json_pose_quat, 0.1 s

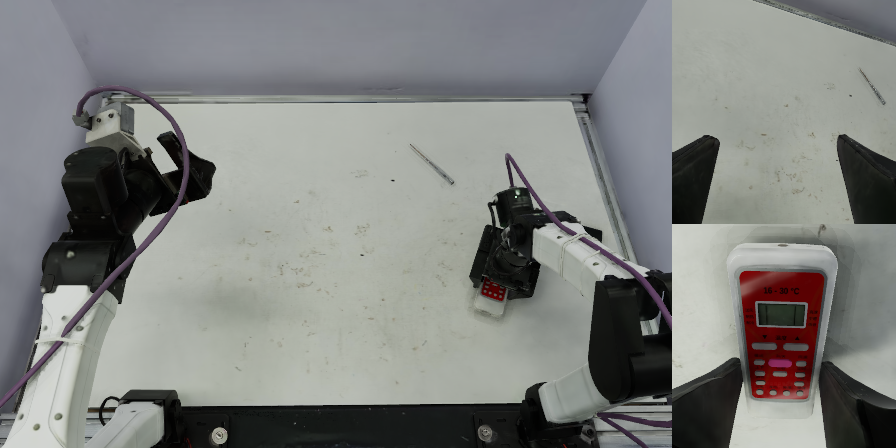R 261 -276 25, 24 -7 -97, -36 -93 -2, 54. L 332 257 293, 92 -19 -35, -2 -90 43, 90. Camera -153 26 947, 51 0 -86, -1 -100 0
{"right": {"position": [0.261, -0.276, 0.025], "rotation": [0.014, 0.974, -0.185, 0.127], "gripper": 0.054}, "left": {"position": [0.332, 0.257, 0.293], "rotation": [0.189, 0.813, 0.111, 0.540], "gripper": 0.090}}

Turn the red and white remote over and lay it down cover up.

{"right": {"position": [0.261, -0.275, 0.068], "rotation": [0.014, 0.976, -0.177, 0.129], "gripper": 0.030}, "left": {"position": [0.326, 0.242, 0.285], "rotation": [0.252, 0.798, 0.128, 0.533], "gripper": 0.089}}
